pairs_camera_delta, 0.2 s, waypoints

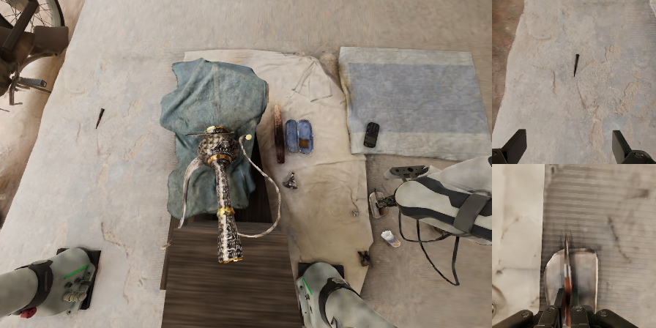R 532 161 630, 5 43 90, 100 -8 -2, 9. L -711 -24 323, 5 -29 96, 100 3 -4, 88. Camera 685, -2 -20 -98

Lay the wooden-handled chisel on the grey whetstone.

R: position x=+0 y=+2 z=-1 rotation rx=+0.1 ry=+0.0 rz=+0.1 grip=-9
